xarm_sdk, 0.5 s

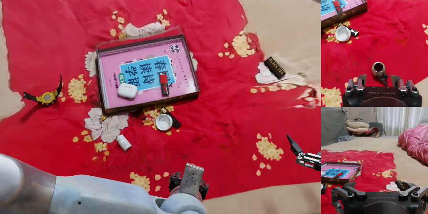R 415 -327 197, 92 27 -29, 28 -96 -1, 103. L 348 -29 79, 41 -19 -89, -42 -91 0, 56. Camera 184 75 1030, 37 -5 -93, -13 -99 0
right.set_servo_cartesian([415.4, -326.8, 196.9, -177.3, -73.1, 13.5])
right.set_gripper_position(850)
left.set_servo_cartesian([347.6, -28.5, 79.0, -179.7, -27.1, -24.9])
left.set_gripper_position(463)

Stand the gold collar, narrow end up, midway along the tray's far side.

left.set_servo_cartesian([367.9, -39.3, 36.9, -181.3, -29.5, -18.2])
left.set_gripper_position(466)
